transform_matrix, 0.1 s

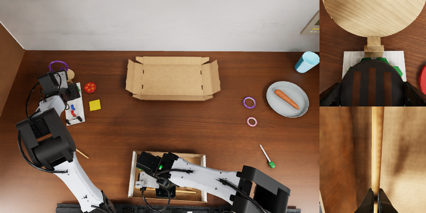R 88 50 37, -23 7 -97, 97 -3 -23, 6. L 506 493 37, 63 18 -75, 28 -96 1, 63. Camera 42 55 868, 42 2 -91, 2 -100 -1
right matrix: 0.046 0.973 -0.226 0.088 0.997 -0.031 0.067 0.050 0.058 -0.229 -0.972 0.037; gripper: 0.006
left matrix: 0.721 0.283 0.633 0.506 0.217 -0.959 0.181 0.493 0.658 0.007 -0.753 0.037; gripper: 0.063

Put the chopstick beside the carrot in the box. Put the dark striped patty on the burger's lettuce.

right matrix: 0.047 0.966 -0.256 0.079 0.999 -0.048 0.001 0.035 -0.012 -0.256 -0.967 0.016; gripper: 0.000
left matrix: 0.730 0.282 0.622 0.505 0.221 -0.959 0.176 0.491 0.646 0.009 -0.763 0.027; gripper: 0.057
